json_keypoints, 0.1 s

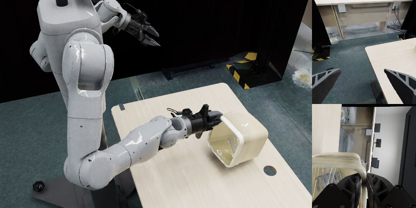R 453 -196 191, 97 17 -17, 16 6 98, 9. L 360 298 254, 79 -23 -56, -28 -96 0, 79. Camera -54 -961 1083, 23 70 -68, 95 -31 0
{"right": {"points": [336.1, -216.1, 211.1, 450.3, -196.8, 176.5, 454.9, -195.1, 204.8]}, "left": {"points": [265.1, 325.3, 321.7, 346.5, 250.4, 253.9, 374.2, 345.2, 254.3]}}

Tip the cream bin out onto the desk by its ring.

{"right": {"points": [333.9, -211.4, 199.3, 449.9, -192.4, 173.4, 452.1, -189.4, 193.1]}}
